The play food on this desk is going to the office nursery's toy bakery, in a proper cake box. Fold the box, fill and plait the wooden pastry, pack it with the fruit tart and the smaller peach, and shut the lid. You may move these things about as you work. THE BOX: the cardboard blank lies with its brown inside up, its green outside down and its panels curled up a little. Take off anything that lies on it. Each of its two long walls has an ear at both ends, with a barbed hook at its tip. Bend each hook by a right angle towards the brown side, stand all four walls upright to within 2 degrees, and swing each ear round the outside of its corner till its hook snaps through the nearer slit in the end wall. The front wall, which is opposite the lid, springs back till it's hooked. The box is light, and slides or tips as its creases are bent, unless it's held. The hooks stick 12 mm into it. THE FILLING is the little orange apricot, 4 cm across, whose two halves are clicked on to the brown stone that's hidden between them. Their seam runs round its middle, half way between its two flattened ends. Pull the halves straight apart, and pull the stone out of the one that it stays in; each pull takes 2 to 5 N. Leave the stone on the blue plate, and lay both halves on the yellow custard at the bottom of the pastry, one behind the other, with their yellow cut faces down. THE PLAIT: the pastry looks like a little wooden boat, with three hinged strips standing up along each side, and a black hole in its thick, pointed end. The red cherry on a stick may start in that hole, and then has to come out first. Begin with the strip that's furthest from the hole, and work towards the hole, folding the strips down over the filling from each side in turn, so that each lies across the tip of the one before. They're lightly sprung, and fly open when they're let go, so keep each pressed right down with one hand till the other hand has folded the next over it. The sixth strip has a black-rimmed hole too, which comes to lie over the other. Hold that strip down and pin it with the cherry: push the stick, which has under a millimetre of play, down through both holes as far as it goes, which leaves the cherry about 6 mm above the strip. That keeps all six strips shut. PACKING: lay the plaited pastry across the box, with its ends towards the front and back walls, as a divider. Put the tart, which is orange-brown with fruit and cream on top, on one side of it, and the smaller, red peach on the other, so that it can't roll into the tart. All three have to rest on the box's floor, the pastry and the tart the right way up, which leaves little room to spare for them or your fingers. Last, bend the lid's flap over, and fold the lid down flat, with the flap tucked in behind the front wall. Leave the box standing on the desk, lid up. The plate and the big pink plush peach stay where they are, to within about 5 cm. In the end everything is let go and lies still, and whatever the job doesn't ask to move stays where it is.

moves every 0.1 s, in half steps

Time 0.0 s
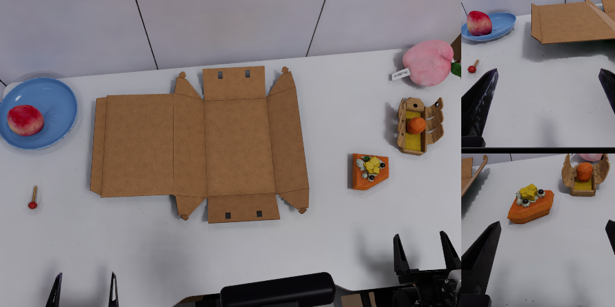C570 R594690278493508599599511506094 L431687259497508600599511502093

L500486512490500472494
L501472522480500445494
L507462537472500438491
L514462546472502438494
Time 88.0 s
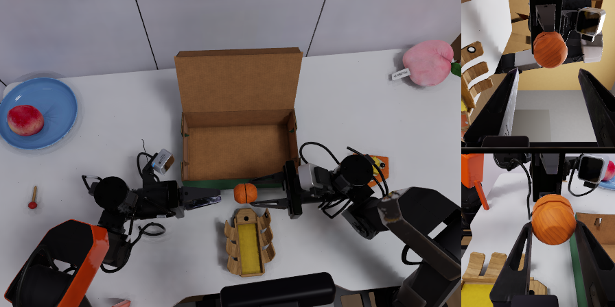C570 R508677294400500491491500600037 L495677293599500510500400500055

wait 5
L516496500
L530494500
L527494498
L522496499
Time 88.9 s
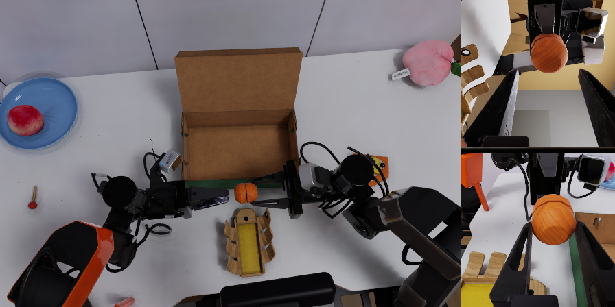C570 R508677295400500491491500600037 L499677293599501510501400500055

L522498503
L524498503
L514500502
L512504502
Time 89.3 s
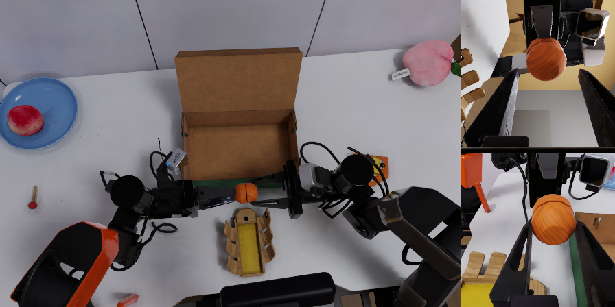C570 R508677295400500491491500600037 L502676293599500510500400499055

L514504504
L518502504
L518502504
L514502502
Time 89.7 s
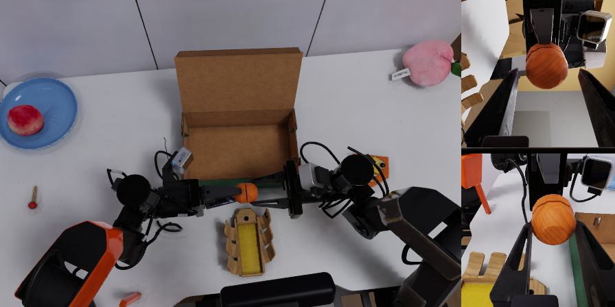C570 R508677295400500491491500600037 L505676294599500510500400499055

L508504501498502500492
L504504503498500500492
L501502504500500500484
L502502502500500500484
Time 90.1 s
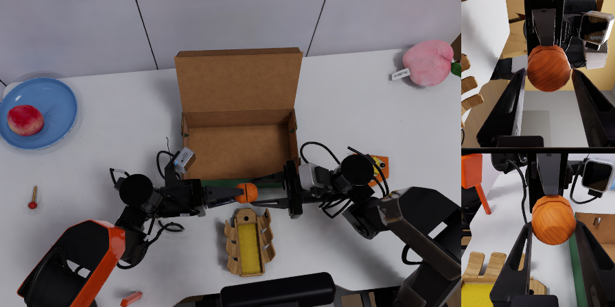C570 R508677295400500491491500600037 L506676294600500510500400500040

L502502502498500500484
L500502502498500500484
L500500500500500500492
L500500502500500500492
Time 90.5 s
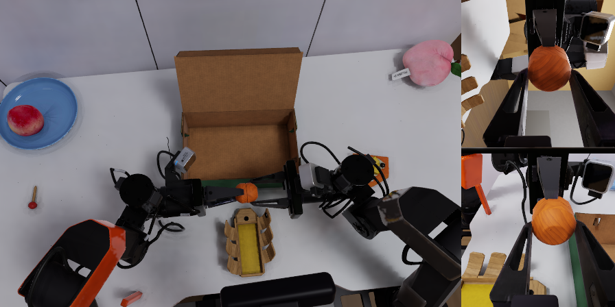C570 R508677295400500491491500600037 L506676294600500510500400500037

L500500500500500500492
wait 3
R508502501 L492500499
R516502502 L484500498
R524500503 L476500499
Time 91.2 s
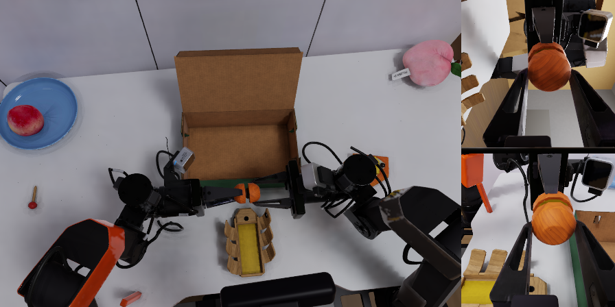C570 R510678295400500490490500600037 L505677294600500509500400500037

R526498504 L472500498
R524496503 L476498499
R516496504 L484496500
R512498504 L486496498
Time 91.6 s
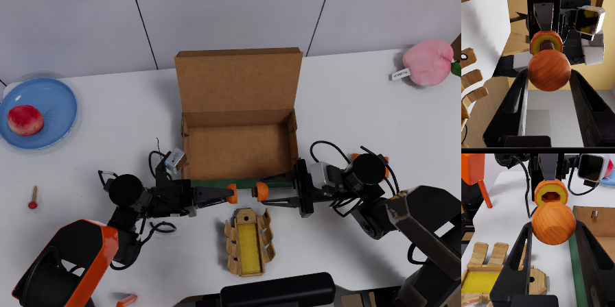C570 R514678295400500491491500600037 L501677294600500509500400500037

R514498502 L484498498
R516498502 L482498497
R518498503 L482498499
R514498502 L486498498
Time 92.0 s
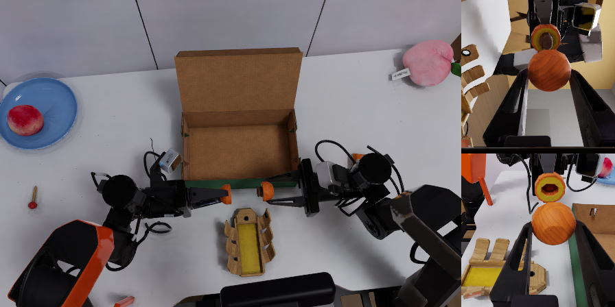C570 R516678295400500491491500600037 L498677293600500509500400500037

R508498501 L492498499
L496498497
L498498500
L498498500
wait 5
R543502508501500480490 L510516487520494519490
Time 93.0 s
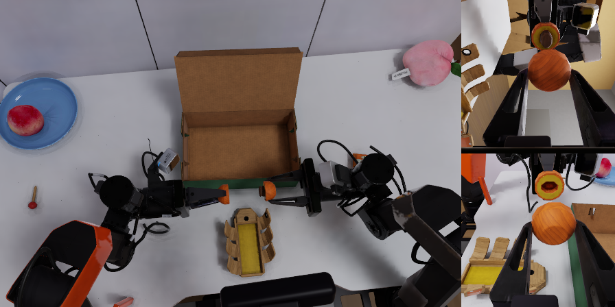C570 R518679295400502490490501600037 L497678293599502511503400497037

R587504516504500460490 L519534476539490538490
R615486526507502452490 L525528465544498549490
R599476516508502461490 L519508476526504530490
R625476514505500450490 L519508480524506532490
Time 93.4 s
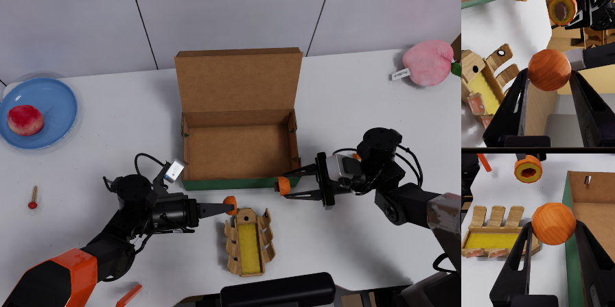C570 R526682300402519491491500600037 L500684289595525517529408475037

R632474509503500450490 L519522482534512545490
R637472503503500448490 L522520475537522552490
R618468494500498458490 L521512481537528550490
R595466487499498467490 L521516479535532551490
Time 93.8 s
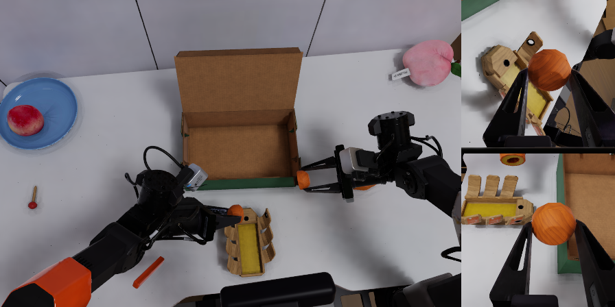C570 R537682302407535493492499600037 L503689286583554515553433448037

R571466484497498477490 L521516481531536549490
R546472486496498487490 L523516481530540547490
R523482497497500495490 L520520485528544546490
R506496503 L521520483526546546490
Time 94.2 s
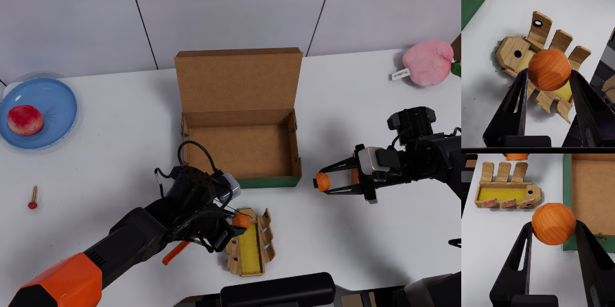C570 R544678300410542491490500600037 L505693282564577509551466421037

R501502504 L520520485524548544490
L520520485522552544490
L518520484520552541490
L518518484518554541490
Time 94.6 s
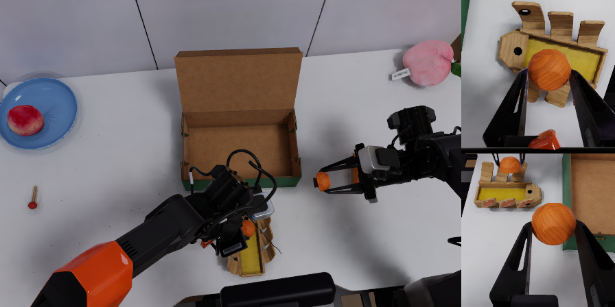C570 R544678300410542491491500600037 L507697279540591504526493404037

L516514486512544532490
L515512492509534523490
L508508497504518513490
L506504497501506504490
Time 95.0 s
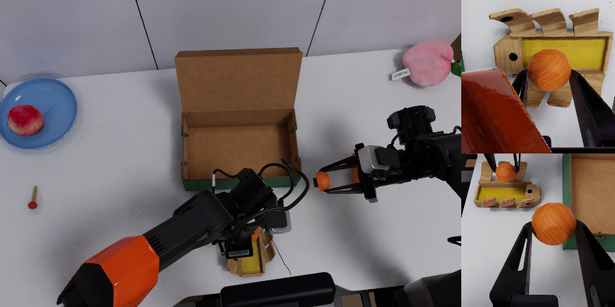C570 R544678300410542491490501600037 L509699278528596502509500400037

hold
hold
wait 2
L502512500498500514490
L502524500498500528490
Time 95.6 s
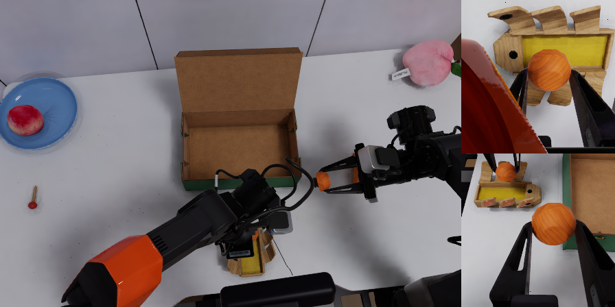C570 R544678300410542491490501600037 L508700278522597503508501400037

L506534501495500534490
L508536499495500534490
L508534501497500524490
L508532501498500516490
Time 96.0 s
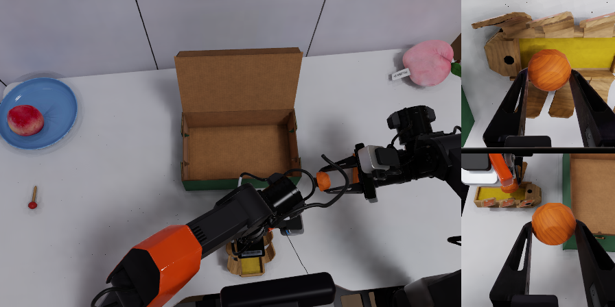C570 R544678300410542491490501600037 L509706278503600500508500400037

L502524500499498510490
L502518500
L500516498
L500516500
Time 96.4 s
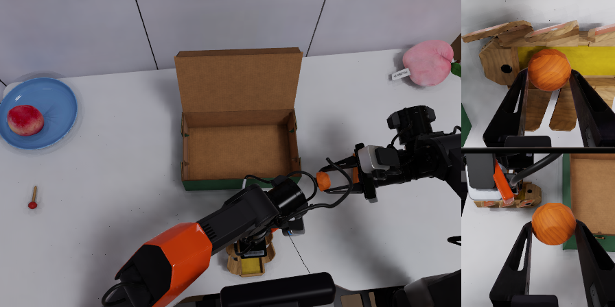C570 R544678300410542491490501600037 L509710278500600500509500400037

L498516498
L500516500
L498518500
L498512500
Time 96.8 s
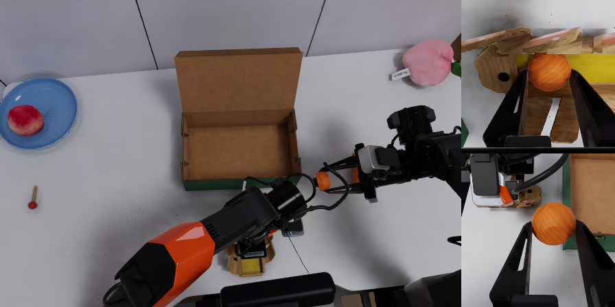C570 R544678300410542491490501600037 L509713278500600500509500400037

L498506500500500500514
L498500500500500500505
hold
L500498500
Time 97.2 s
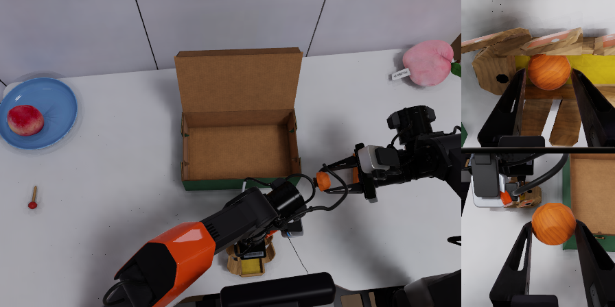C570 R544678300410542491490501600037 L509713278500600500509500400042

L500500500
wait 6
L500484500
L500468500
L504436503501500490500
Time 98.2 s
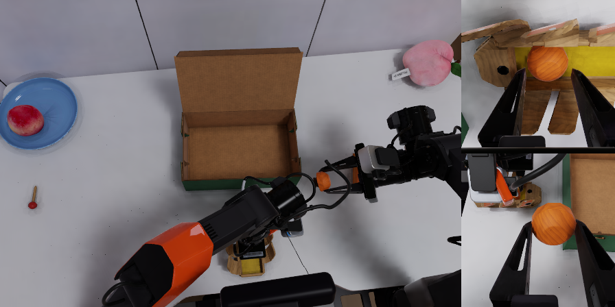C570 R544678300410542491490501600037 L509710278499600499509499400042

L506416503503500482500
R459498492498500514490 L506420503504500482500
R419498485498500528490 L503440505504500484500
R394498467501494535490 L497466508497476475500
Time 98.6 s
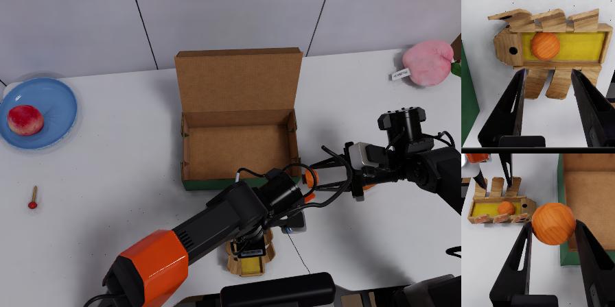C570 R537679302406534493494502600037 L510697278512599501512500401042

R384494461502494541490 L492480511491452464500
R369492457500494546490 L482482516488442458500
R355492451497494552490 L480482513486444456500
R360494448495494552490 L478484513482444455500
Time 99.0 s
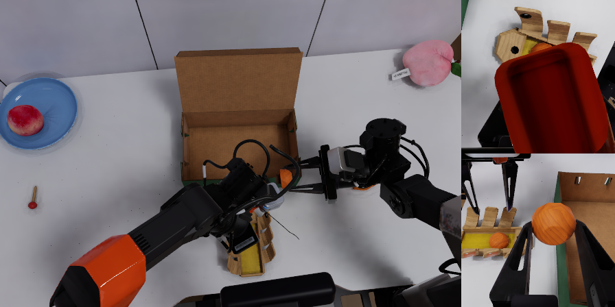C570 R524678302402520495494498600037 L509693280540592501545481413042

R367494443493492550490 L478486513480446455500
R395494443492492541490 L476486515478450455495
R425496445492490531490 L478484515478452453495
R454502455493490519490 L477484517474454452500
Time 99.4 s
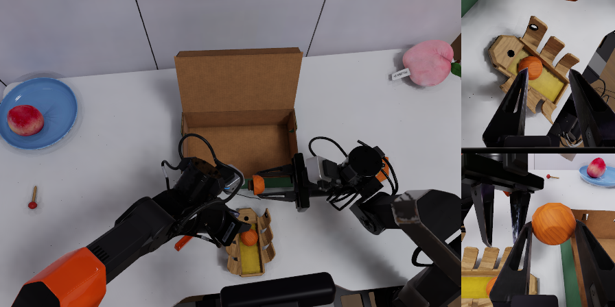C570 R511676297400501492492499600037 L506689283567574507561450438037

R478512473495494505490 L476484515473458450500
R493512491 L475484519471462447500
R499502494 L473486518471464445500
R499500496 L473484520470470443500
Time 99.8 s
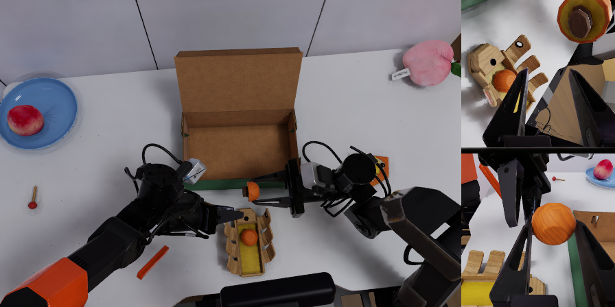C570 R509677295400500492492500600037 L503684287588545514547418467037

R499498496 L471484518466478441500
R499498496 L466482524464488442495
R499500496 L464484525462496442495
L468490528468502455500
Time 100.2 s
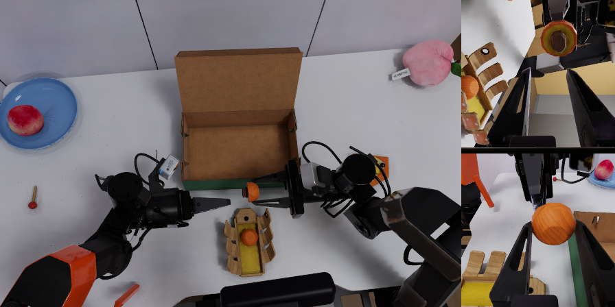C570 R509677295400500491491500600037 L498678291598512513513401490033

L471488522471508462500
L479498517483508477500
L488508510493504493500
L495508505
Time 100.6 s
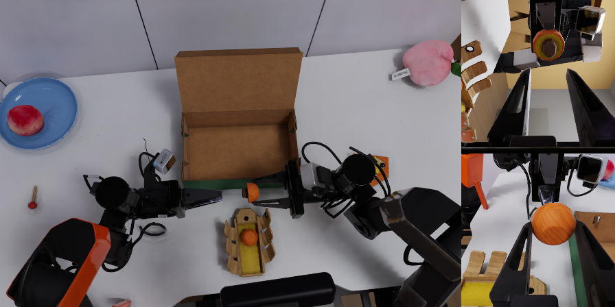C570 R509677295400500491491500600037 L495677293600500509500400501033

hold
hold
hold
L520498501
L536496503
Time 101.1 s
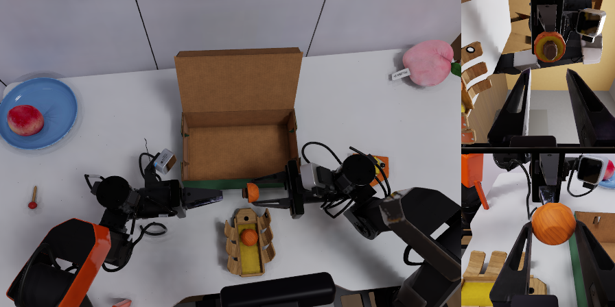C570 R509677295400500491491500600037 L497677294600500510500400502033

L542494500
L534496501
L524498501
L522500501
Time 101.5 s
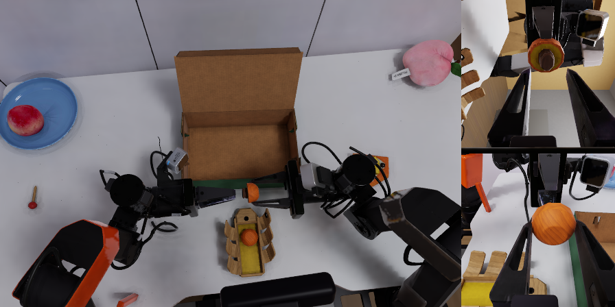C570 R509677295400500491491500600037 L502676294600500509500400501033

L520502503
L518502501
L518502503500500500493
L518502503500500500493
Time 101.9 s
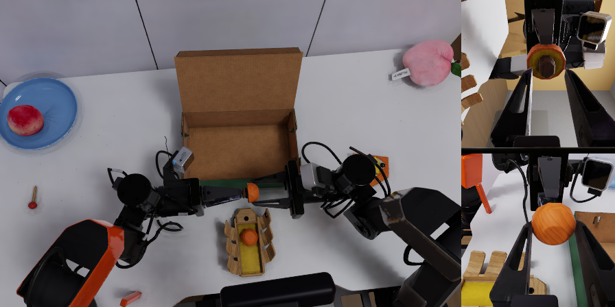C570 R509677295400500491491500600037 L505676294600500510500400501028

L518502503
L512504500500500500484
L506502501500500500492
L504504501500500500487
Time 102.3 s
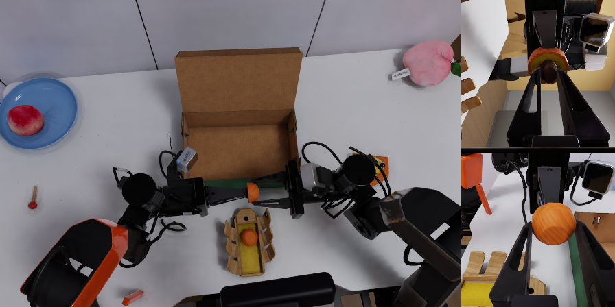C570 R509677295400500491491500600037 L507676294600500510500400501014

L504502501500500500489
L502502500500500500490
L502502500500500500495
L502502500500500500495
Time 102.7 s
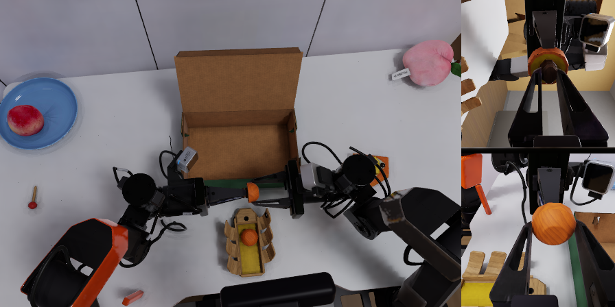C570 R509677295400500491491500600037 L507676294600500510500400501014

L502502500500500500494
hold
hold
hold
R506500501 L496500497
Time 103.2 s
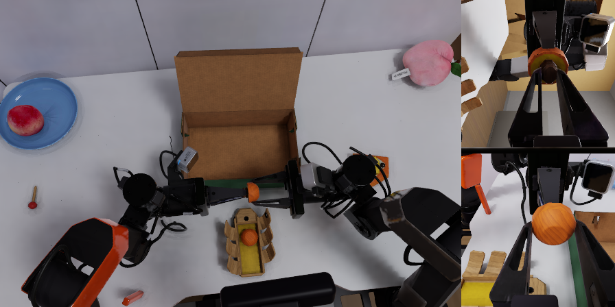C570 R509677295400500491491500600037 L507676294600500510500400501014

R512500502 L488500498
R516498502 L484500500
R520498505 L480498501
R525500508 L473500504
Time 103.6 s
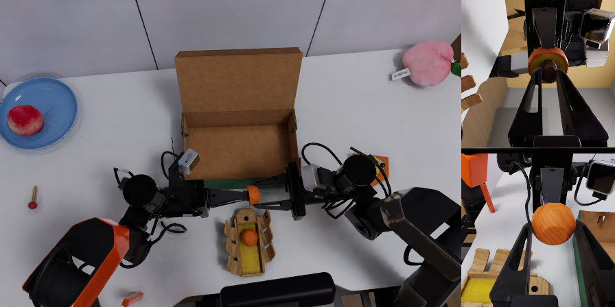C570 R510678294401500489489501599037 L506677293600500508500400501014

R529498512 L469498506
R515496508 L481496503
R507496505 L490494501
R506496503 L494494501
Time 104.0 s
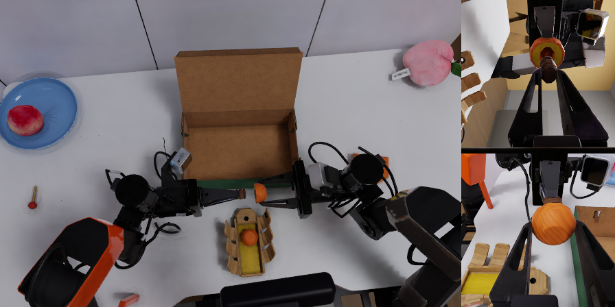C570 R513678295400501490490501600037 L504677294600500510500400501014

R504496503 L494494499
R503496505 L494496499
R503496505 L494496501
R504498503 L496496501
hold
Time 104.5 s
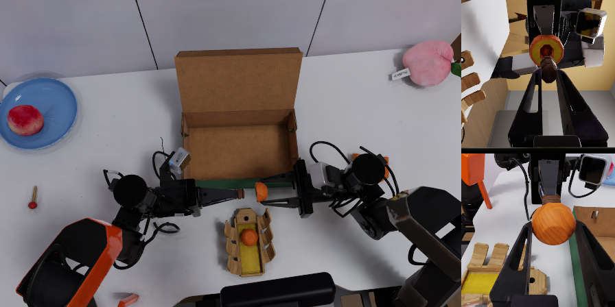C570 R513677295400500491491501600037 L503677294600500510500400500014

hold
hold
hold
R495518475485506476490 L460502525507484507490
R491538448470514453490 L420504549514466514490
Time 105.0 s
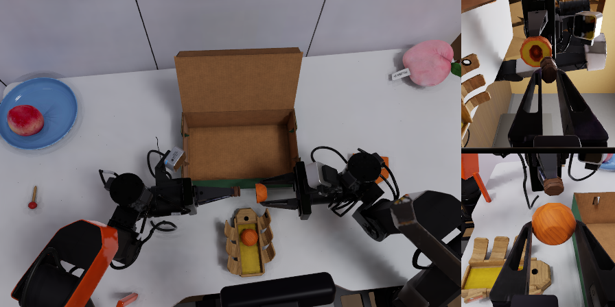C570 R513683294401511495496510599037 L499677297599502516503400497014

R491530424476510438490 L396502562518454519490
R492520414485504431490 L394504562517454521490
R492522416495496423490 L397510560515458524490
R492526414500490415490 L396512562514458528490
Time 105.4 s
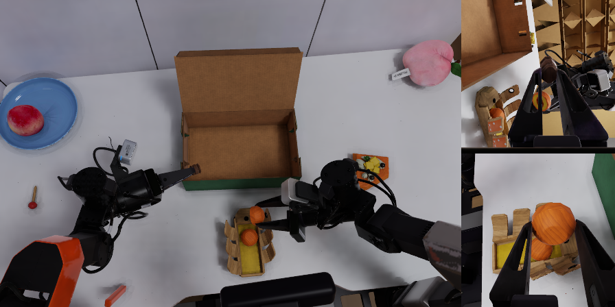C570 R512690285412547498508520598037 L479680308588514545521403489014

R494528414509482410490 L396508564514460530490
R494528416515476409490 L394508564512462532490
R491530420519468412490 L394510564509462534490
R488534426520464418490 L394512562509464536490
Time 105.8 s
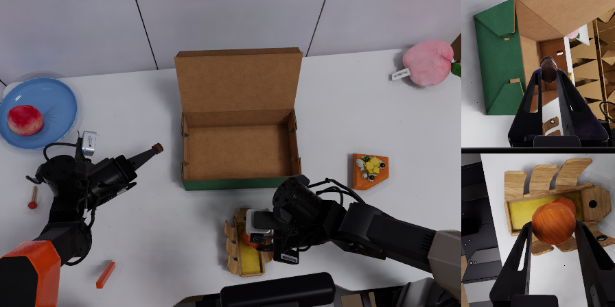C570 R513694273449586497505507600037 L459683320569528567546412490014

R484530443517466438490 L397514560507466537490
R482528457512474457490 L396518562503468539490
R489520478505486478490 L398522562498470540490
R492512487499492492490 L398526562496472540490
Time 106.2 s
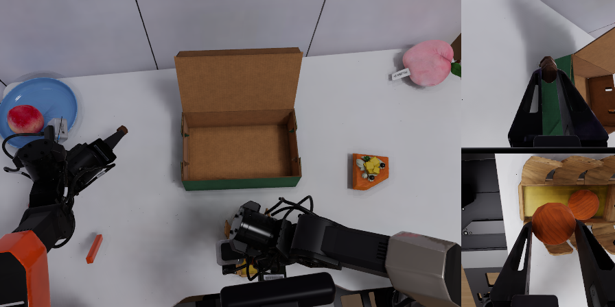C570 R511698267472596498492500600037 L439686332543543580571429500014

R497506495 L399526560494476542490
L399528560492476541490
L399530560490478541490
L401532561486480542490
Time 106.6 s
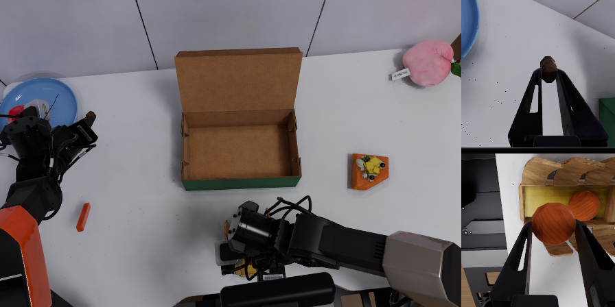C570 R511698267473596498492500600037 L419691343514556582587454516014

L401534561482480542490
L403534561482482542490
L403536561478484539490
L401540559474486539490
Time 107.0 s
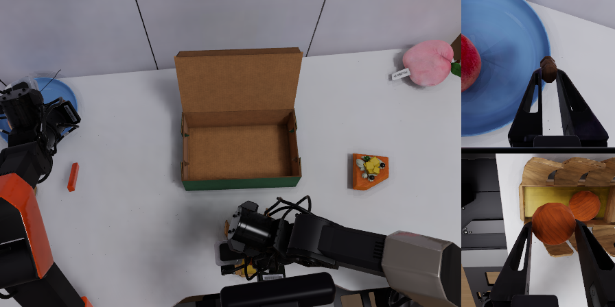C570 R511699267473596497491500600037 L400697354487567573594485531014

L420534551479490531490
L440528540485492522490
L471516522490496511490
L488506510
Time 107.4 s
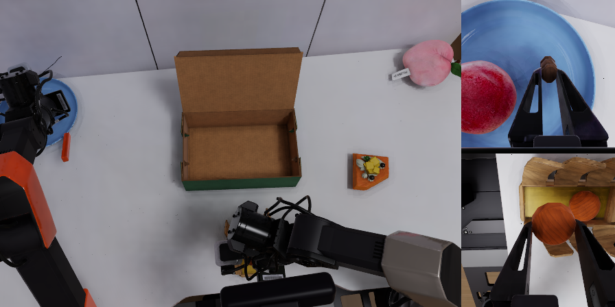C570 R511699267473596497491500600037 L390702360475571566593500536014

hold
hold
hold
R500514498502502488490 L503528492498484500490
R500528498503502476490 L506550485498470500490
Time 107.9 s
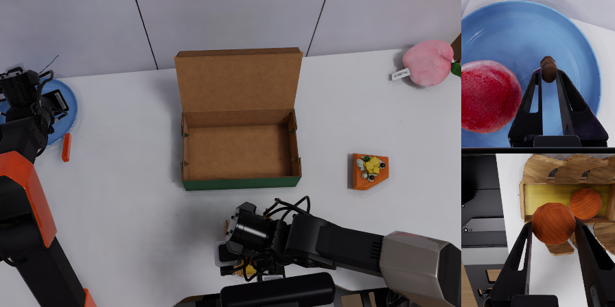C570 R511699267477597498492500600037 L388703359468570564590500544014

R496528497503500480490 L516550486496480497490
R494534497501500478490 L517538494494496497490
R496538497502502470490 L506522499
R494540499502502474490 L502516500
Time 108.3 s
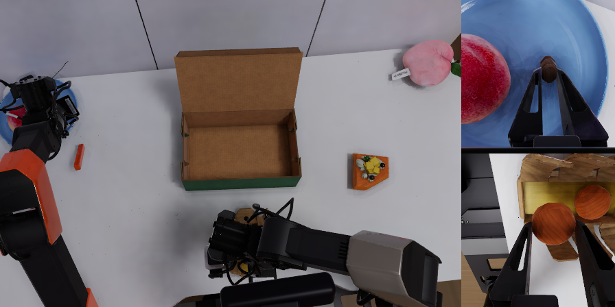C570 R511704266493600500492500600037 L391709358466572561588500548014

R494544499501500480490 L502516500
R498532500500500488490 L502516498
R498524500 L500512498
R500518502 L502508498
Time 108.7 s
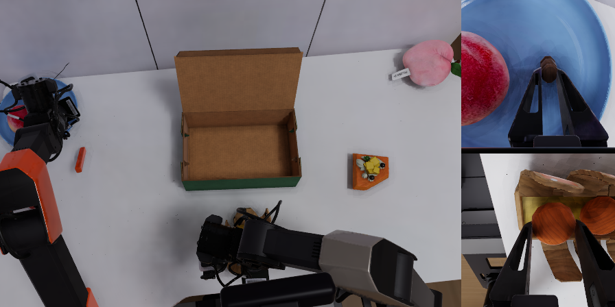C570 R510710266500600500492500600037 L391711358466572561588500548014

R500518502 L502506500
R502518502 L502506500
R502518502 L502506498
R502518502 L502504498
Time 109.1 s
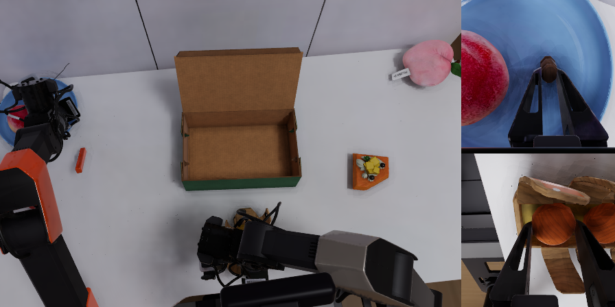C570 R510713266500600500492500600037 L391711358466572561587500548014

R500512502
R500506502502502500514 L500500500500500500515
R500502502502502500505 L500500500500500500515
L500500500500500500512
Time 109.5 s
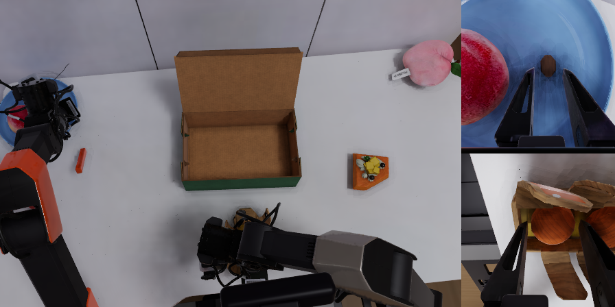C570 R510714266500600500492500600044 L391711358466572560587500549027

hold
hold
hold
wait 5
R500484500 L501452494
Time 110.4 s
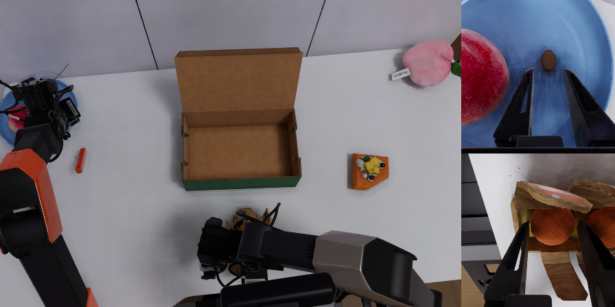C570 R511714266500600500493500600042 L391712357466573559587501549027

R500468500 L504406486
R498438502498500516500 L540412463504522501500
R494414501497500534500 L573446442504542499500
R498416502499500532500 L591498412494550497496
